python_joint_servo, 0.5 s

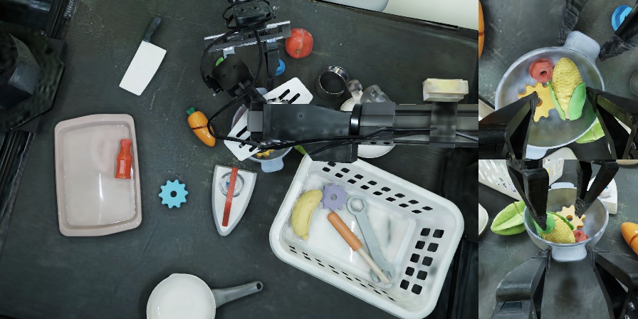R joints 33 39 3 -69 81 134, -74 -3 53, 84 40 -37, 43 -90 0, 39. L joints 5 23 5 -18 61 47, -18 27 53, -27 -6 -96, -80 58 19, 53. Camera 171 14 753, -16 -3 -99, -23 97 1
right.servo_j([0.579, 0.688, 0.059, -1.198, 1.417, 2.344])
right.gripper.move(0.039)
left.servo_j([0.080, 0.395, 0.092, -0.314, 1.059, 0.821])
left.gripper.move(0.053)

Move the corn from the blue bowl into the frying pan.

right.servo_j([0.579, 0.688, 0.058, -1.198, 1.418, 2.344])
right.gripper.move(0.033)
left.servo_j([0.073, 0.413, 0.116, -0.316, 1.040, 0.824])
